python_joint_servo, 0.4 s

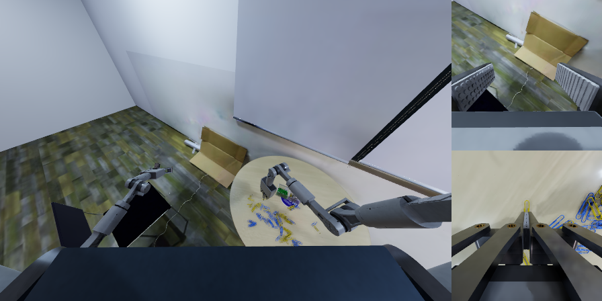R joints -75 97 83 -75 6 83 86, 463 -274 47, 7 -10 -99, -90 -44 -2, 0. L joints 74 103 -93 -80 8 42 -19, 615 426 184, 76 -3 -65, -1 -100 3, 81. Torso joints 307. Base. Camera 59 -2 904, 71 0 -70, -1 -100 -1
right.servo_j([-1.300, 1.696, 1.454, -1.318, 0.102, 1.455, 1.504])
right.gripper.move(0.000)
left.servo_j([1.295, 1.803, -1.631, -1.388, 0.144, 0.734, -0.338])
left.gripper.move(0.081)
torso.move(0.307)
base.move(0.000, 0.000, 0.000)

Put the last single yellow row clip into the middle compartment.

right.servo_j([-1.296, 1.696, 1.454, -1.300, 0.102, 1.455, 1.504])
right.gripper.move(0.024)
